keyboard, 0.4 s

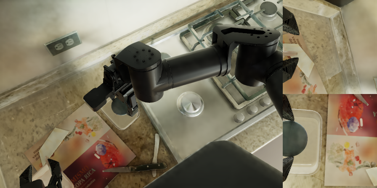R -75 748 250, -10 99 -12, -71 1 70, 74. L -317 709 46, -44 54 72, 90 23 38, 49. Camera 814, 0 93 37, 100 0 0

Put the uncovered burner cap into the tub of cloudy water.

R> a5 r1 s1 i1 q1 x17
